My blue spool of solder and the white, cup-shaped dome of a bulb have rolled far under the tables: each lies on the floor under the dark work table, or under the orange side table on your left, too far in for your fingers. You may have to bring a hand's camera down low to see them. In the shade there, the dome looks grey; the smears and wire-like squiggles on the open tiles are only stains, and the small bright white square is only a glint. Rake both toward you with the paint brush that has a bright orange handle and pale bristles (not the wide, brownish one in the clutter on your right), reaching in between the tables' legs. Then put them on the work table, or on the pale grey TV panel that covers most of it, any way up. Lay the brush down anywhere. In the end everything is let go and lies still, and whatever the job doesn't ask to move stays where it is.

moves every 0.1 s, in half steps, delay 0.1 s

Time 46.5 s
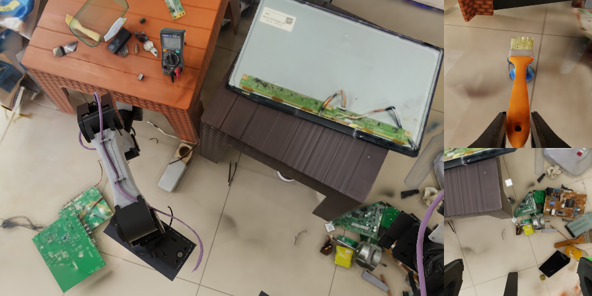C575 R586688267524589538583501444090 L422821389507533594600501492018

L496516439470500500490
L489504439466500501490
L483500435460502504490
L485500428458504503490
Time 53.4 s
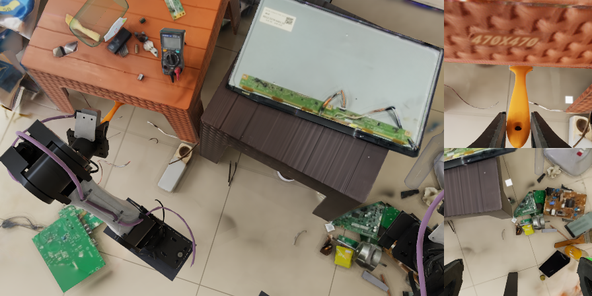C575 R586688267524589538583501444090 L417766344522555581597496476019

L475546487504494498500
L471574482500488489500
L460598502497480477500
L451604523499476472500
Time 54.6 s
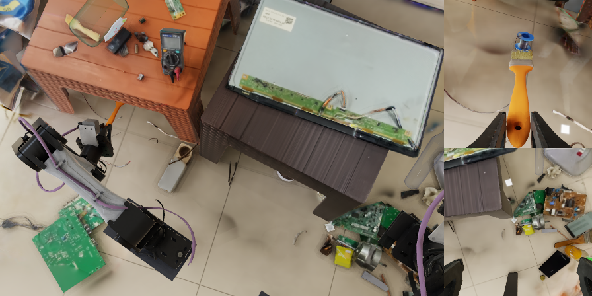C575 R586688267524589538583501444090 L408810356523535591597483482019

L548504499538524523500
L529494496525516518500
L512486497515508511500
L506490498510504509500
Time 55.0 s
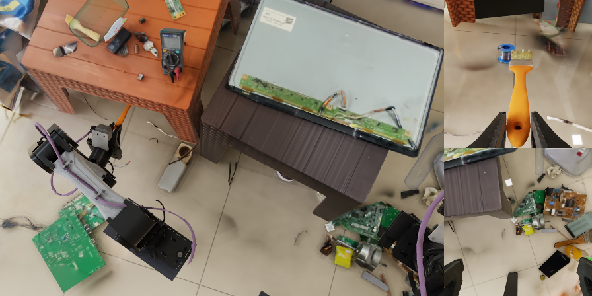C575 R586688267524589538583501444090 L414813357531523592595494470019

L505496496507502506500
L506500493
L506504493
L506506493
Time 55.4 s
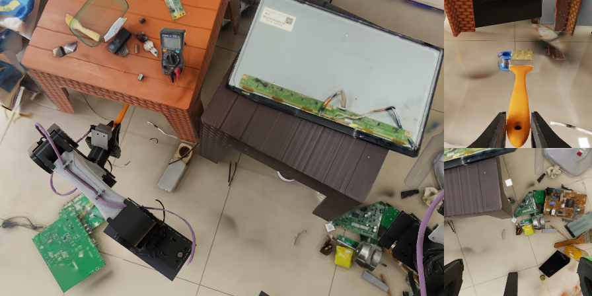C575 R586688267524589538583501444090 L414811358532520593595499467019

L504506494
L500504496
hold
hold
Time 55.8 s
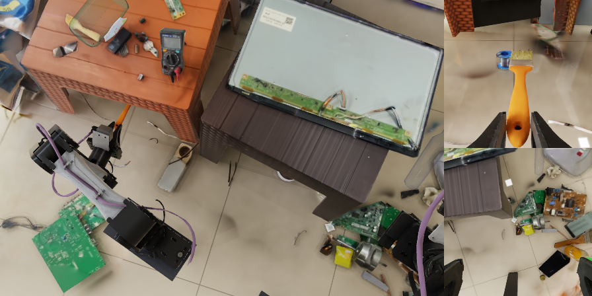C575 R586688267524589538583501444090 L415812357532520593594499467019

L505510528492492501490
L511520556486484502490
L508524566482480503490
L505518578486478502490
L491512582490474502490
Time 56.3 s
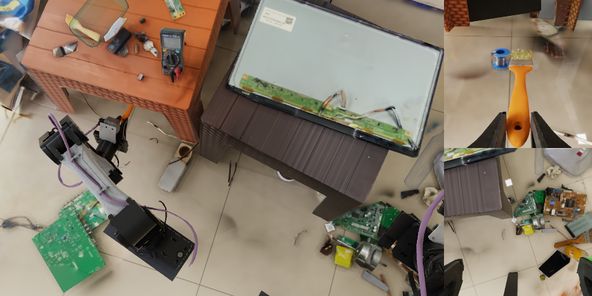C575 R586688267524589538583501444090 L420814364531525592595498468018

L484506574493474503490
L479506578496470502490
L480508582497468499490
L477506564497470499490
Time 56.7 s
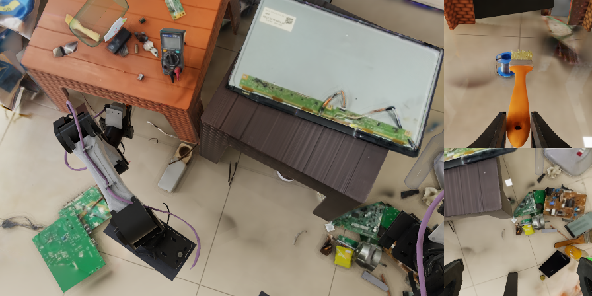C575 R586688267524589538583501444090 L421815374525527593597499474018

L483510562499470498490
L485516561499470498490
L492526558498472501490
L502530547494478502490
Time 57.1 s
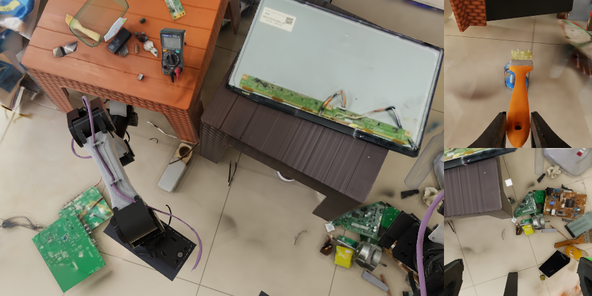C575 R586688267524589538583501444090 L421817386515526595599499485018

L499526522490484502490
L489520505490488502490
L483508490488490503490
L481502482486492504490
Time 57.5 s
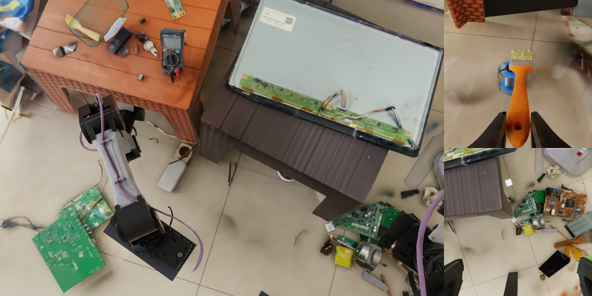C575 R586688267524589538583501444090 L424820390513528595599500487018

L479498470482492503490
L472490469480492504490
L471488462476492506490
L470486460476492506490
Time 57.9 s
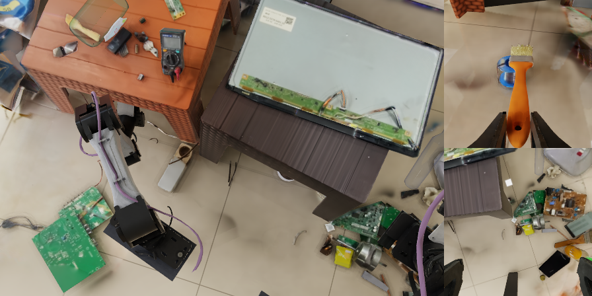C575 R586688267524589538583501444090 L425819384512535593599499488018

L473486457478494505490
L475490456482494503490
L477494471486496504490
L478498474490496502490
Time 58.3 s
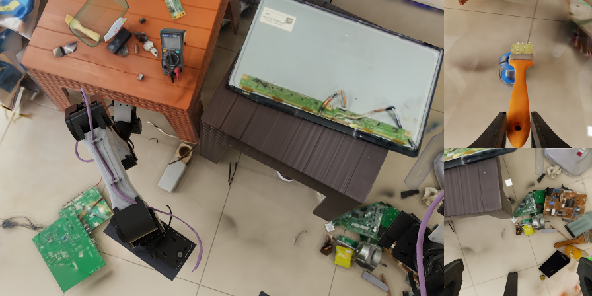C575 R586688267524589538583501444090 L423817376510543590599499489018

L479498476493496503490
L480498474493496503490
L479496476493494503490
L483494490496496502490
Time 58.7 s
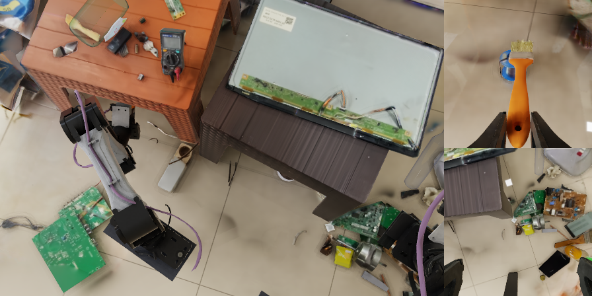C575 R586688267524589538583501444090 L422818372511544589599499489018

L484490503500496500490
L480482515509500501490
L475474524520504500490
L478476520518502501490
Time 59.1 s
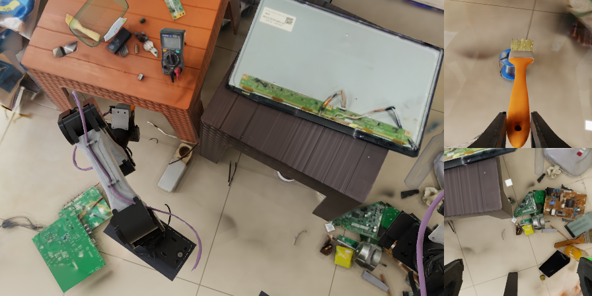C575 R586688267524589538583501444090 L422817370511544589599498488018

L481482517514500503490
L492488506507500501490
L493492505
L492492506
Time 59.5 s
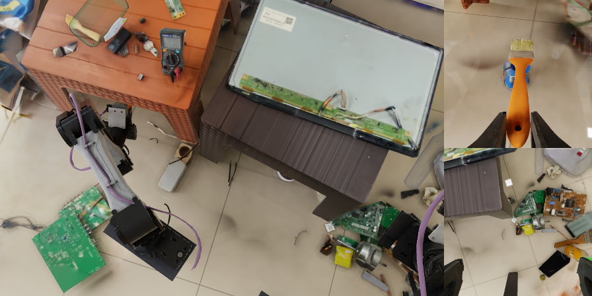C575 R586688267524589538583501444090 L420816372513539591599499487018

L491492504
L491492504
L493494503
L494496502
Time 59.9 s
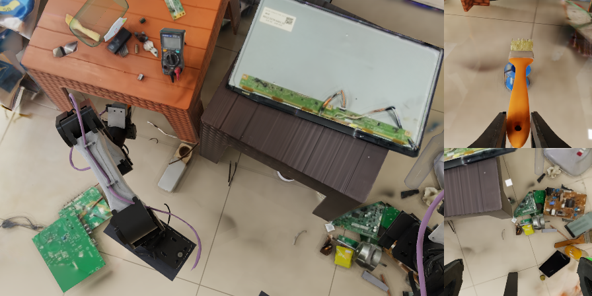C575 R586688267524589538583501444090 L420815372512538592599499487018

L496498502
hold
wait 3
L499514518487494501490
L498528536477486501490
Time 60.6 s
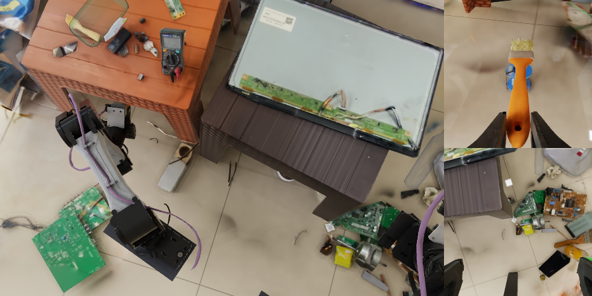C575 R586688267524589538583501444090 L419815373512538592599499488018

L502530536467486503490
L510522533463488505490
L503502516471492504490
L495500498476496504490
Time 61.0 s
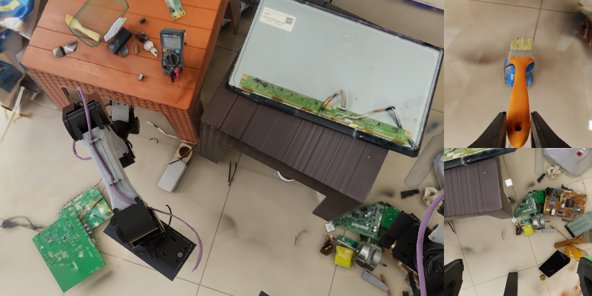C575 R586688267524589538583501444090 L421819377508548587600499492018

L493500468476500504490
L493500449473502503490
L489500437473504503490
L485500435475506502490
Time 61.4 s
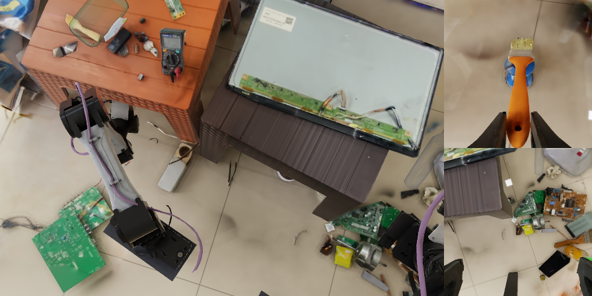C575 R586688267524589538583501444090 L420817374507555583600500492018

L489508433477508501490
L493510433477510501490
L497510432477510501490
L496508430477510501490
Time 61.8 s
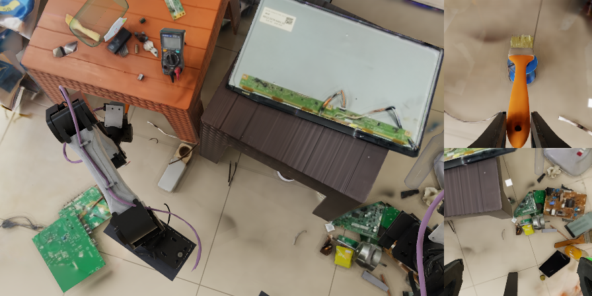C575 R586688267524589538583501444090 L417816366507560580600501490018

L498506418477508501490
L498506408474508500490
L498504399472508501490
L499502396471506499490
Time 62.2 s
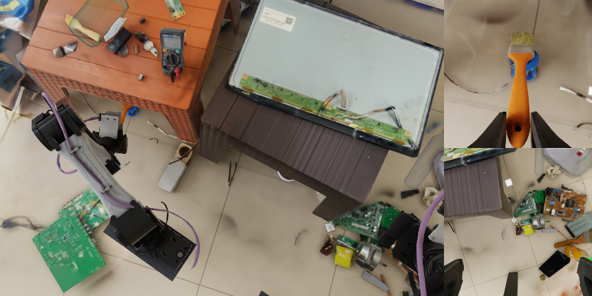C575 R586688267524589538583501444090 L414815357507564576599503489018

L503502410475506498490
L506502413477504497490
L507500414477502497490
L510498422479500496490
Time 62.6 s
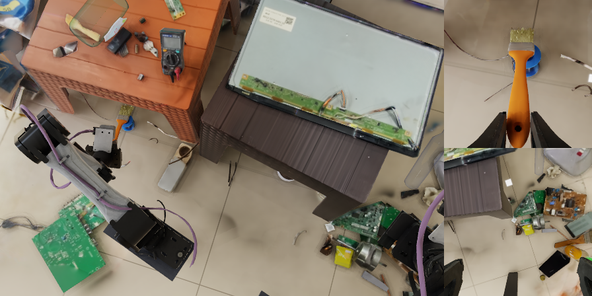C575 R586688267524589538583501444090 L411814342505571571599503490018

L510498431481500495490
L511498443483502496490
L511498450483502496490
L515494463489502494490
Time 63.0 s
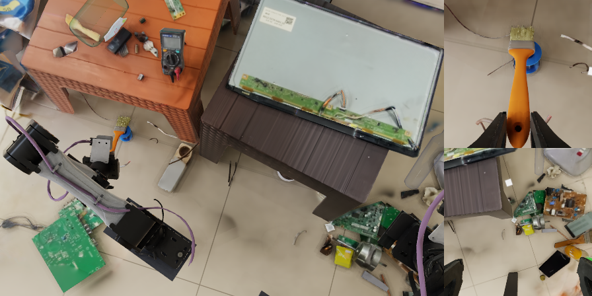C575 R586688267524589538583501444090 L410813333504574567600502492018

L518490477492504492490
L518466486501504493490
L515442489510504493490
L513446495510504493490
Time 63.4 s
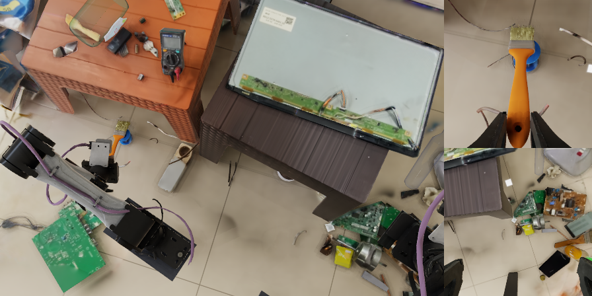C575 R586688267524589538583501444090 L410812331504575566600501493018

L510464502511506495490
L513482505507506495490
L515488505504506494490
L514488503502506495490
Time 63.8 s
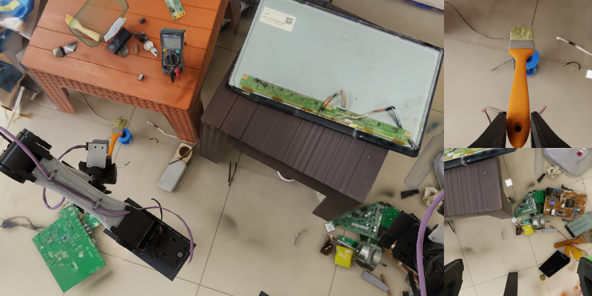C575 R586688267524589538583501444090 L410807330503572569600501494018

L514490503502506495490
L513490501500506496490
L511492500
L508496499
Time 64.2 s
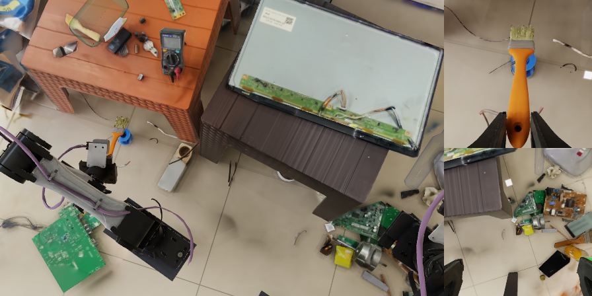C575 R586688267524589538583501444090 L411806330505572570600500492018

L506500500
L504502498
hold
hold
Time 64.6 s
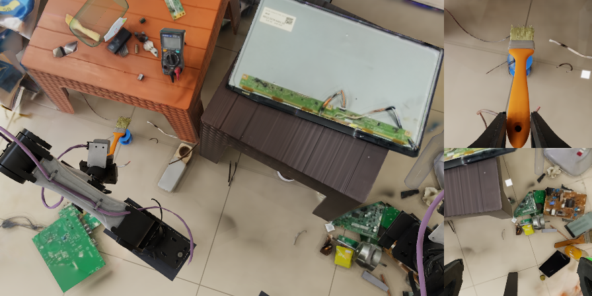C575 R586688267524589538583501444090 L412805330507572569600499491018

hold
hold
L496492506501476476507
L493484509500454450500
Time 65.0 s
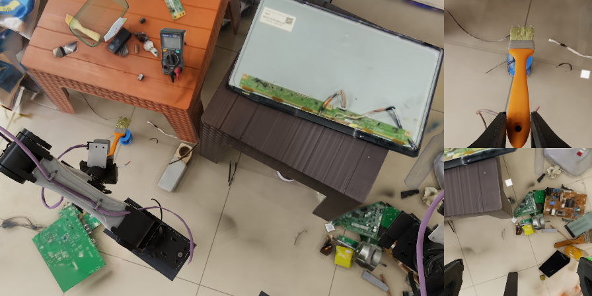C575 R586688267524589538583501444090 L412805330507572569600498492018

L484482509496440439500
L478482505491434439500
L463496490480434454500
L452508475468434466500
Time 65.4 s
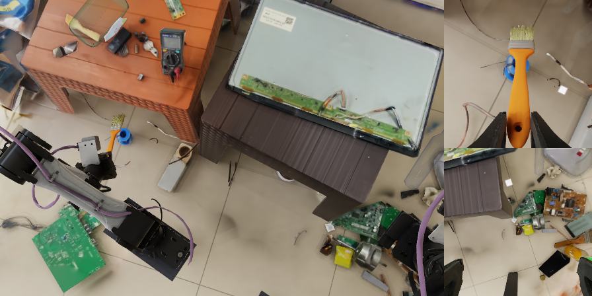C575 R586688267524589538583501444090 L410802331508571570595474516018

L428518463455438491500
L408522457446442512500
L399516471443444524500
L396510485441446529500
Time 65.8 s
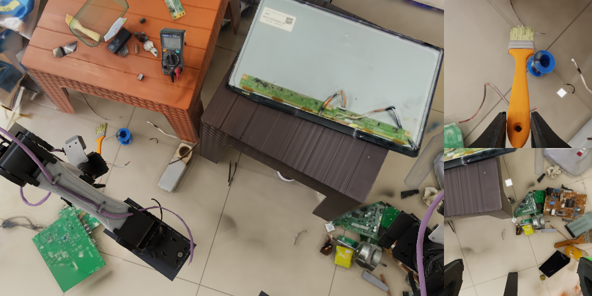C575 R586688267524589538583501444090 L403803328497581559586472542019

L413494526454444526500
L427480553466440523500
L452510540481456517500
L467546519490474513500
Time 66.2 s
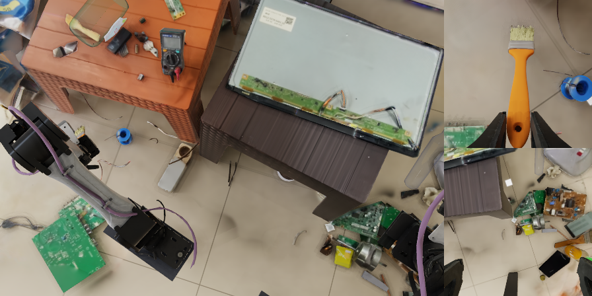C575 R586688267524589538583501444090 L391802336475589538578495563019

L487578479495482509500
L505598455494484507500
L515592448498486510500
L512578456502488514500
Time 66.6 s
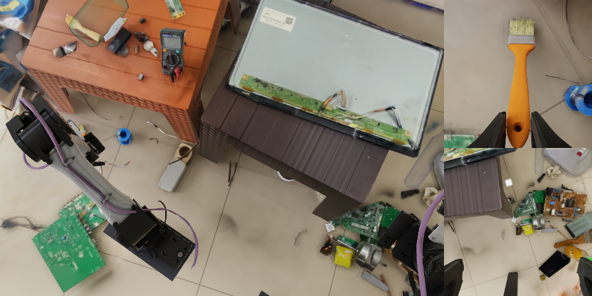C575 R586688267524589538583501444090 L392812336473590535575496566019

L510578457502490514500
L510580457501490513500
L504576464500488511500
L498572470500490511500
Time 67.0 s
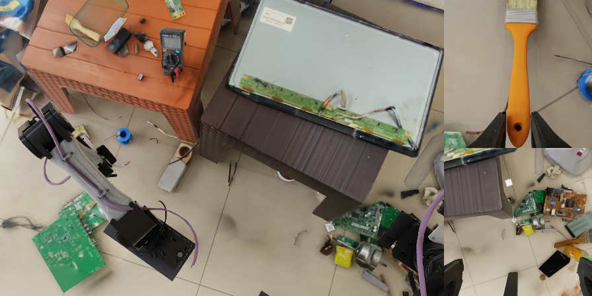C575 R586688267524589538583501444090 L397824331472589537575496566019

L494566474500490511500
L492562475499490509500
L497562473497490508500
L502562469496490506500
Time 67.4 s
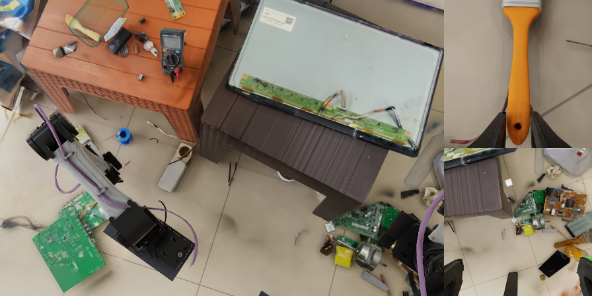C575 R586688267524589538583501444090 L399834329470587538575497567019

L503546471496490506518
L499530472496490506518
L496516476496490506511
L490512481496490506500
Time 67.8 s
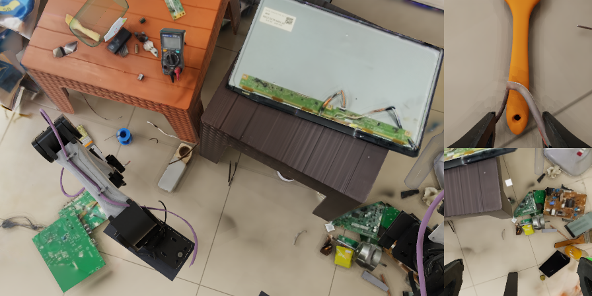C575 R586688267524589538583501444090 L399839328469587539574497567035

L491512480496490506500
L493514479493490505500
L504480472496492506500
L513446469498494505500
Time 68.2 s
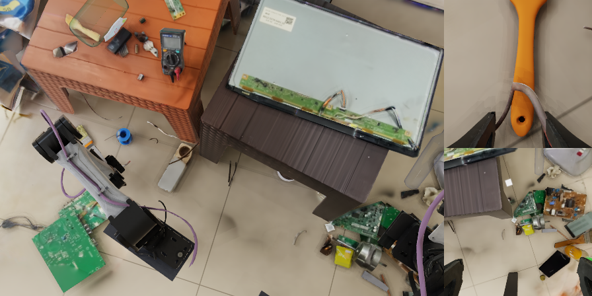C575 R586688267524589538583501444090 L399839328468587538573498568035

L524416464
L514396477502498506500
L498424542509512516519
L497462590512526519519
